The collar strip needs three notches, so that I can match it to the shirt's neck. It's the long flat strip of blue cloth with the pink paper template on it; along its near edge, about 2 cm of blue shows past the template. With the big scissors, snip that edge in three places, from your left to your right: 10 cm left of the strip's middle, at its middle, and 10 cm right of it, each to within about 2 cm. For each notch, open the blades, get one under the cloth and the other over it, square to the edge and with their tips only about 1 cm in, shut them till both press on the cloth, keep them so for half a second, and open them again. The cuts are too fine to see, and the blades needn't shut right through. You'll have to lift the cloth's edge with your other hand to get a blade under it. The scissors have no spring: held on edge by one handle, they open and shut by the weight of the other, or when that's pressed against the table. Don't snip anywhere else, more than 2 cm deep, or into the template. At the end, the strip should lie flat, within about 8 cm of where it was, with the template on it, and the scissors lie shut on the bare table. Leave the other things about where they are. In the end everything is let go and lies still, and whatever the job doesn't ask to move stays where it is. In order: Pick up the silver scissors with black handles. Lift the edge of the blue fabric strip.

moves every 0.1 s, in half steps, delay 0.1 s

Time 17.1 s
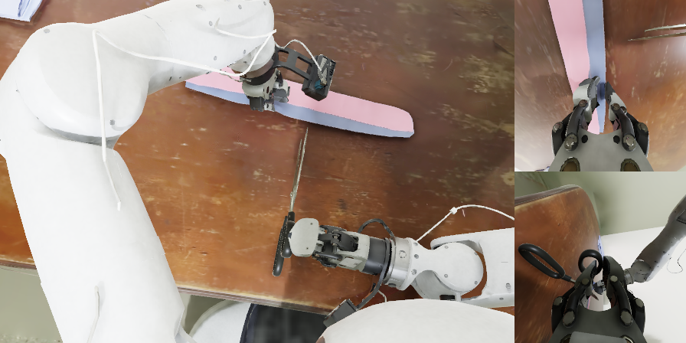C575 R526681271402505520499402519010e651631260 L525701334530595492475500403008e468594288

R429512509504502502491 Le515482504
R427508511504504502491 L496500500
R429504511
R431500512502502502491
R437496516e454526500
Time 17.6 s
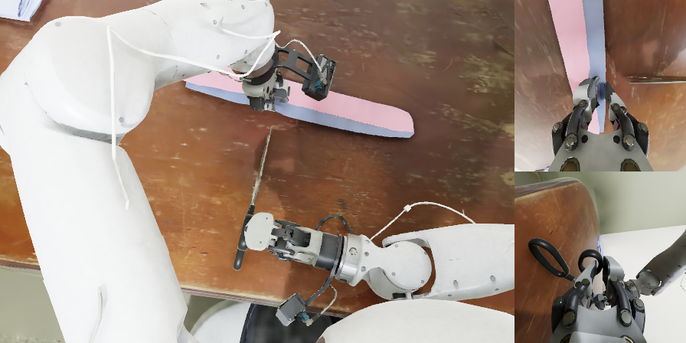C575 R509685274403505523499401516010e637638263 L525701333530595492475500403008e470593289

R447494512500502502491e461522497 Le515484504
R457494511 Le517484504
R471496508
R479494511498502502491
R484496514
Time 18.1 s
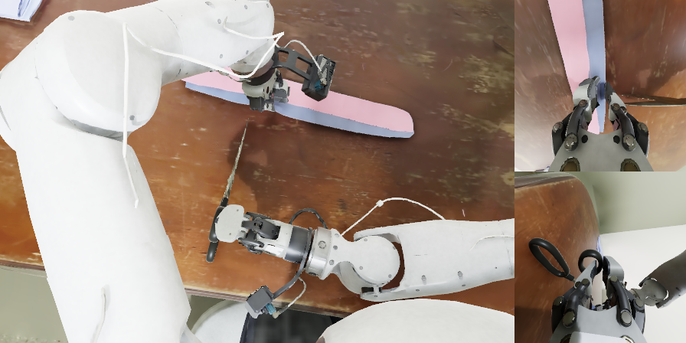C575 R499685277403504525500401516010e628642264 L525701333530595492475500403008e472591289

R484496514
R488496514
R489496511 Le514486502
R491496509498500502491 Le517486504
R491496507
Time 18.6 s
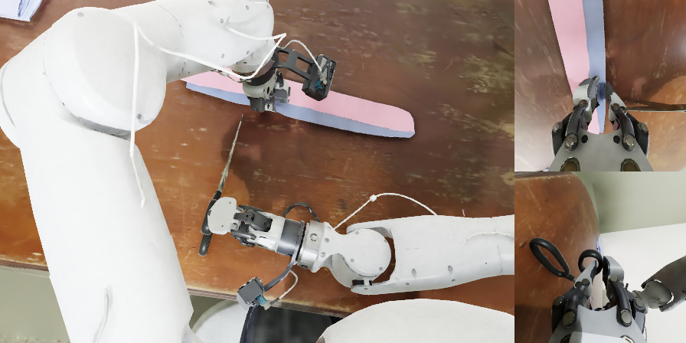C575 R496685280403504525500401517010e625643264 L525701333530595492475500403008e473590289

R491494509
R491494509
R493494507
R496496502
R498496500
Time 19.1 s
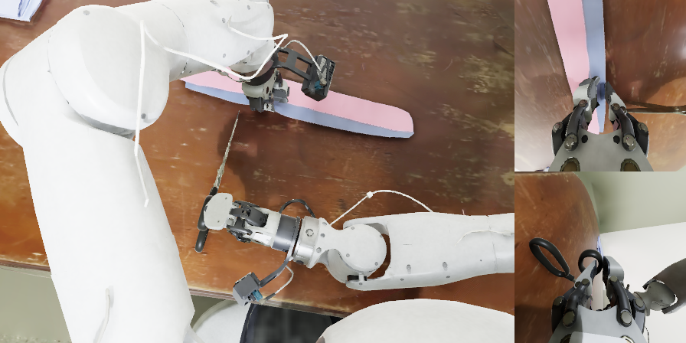C575 R494685282403504525500402518010e624643264 L525701333530595492475500403008e474589290

R498496500
R498496500
R498496500
R498496502
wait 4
R506496517496506500491
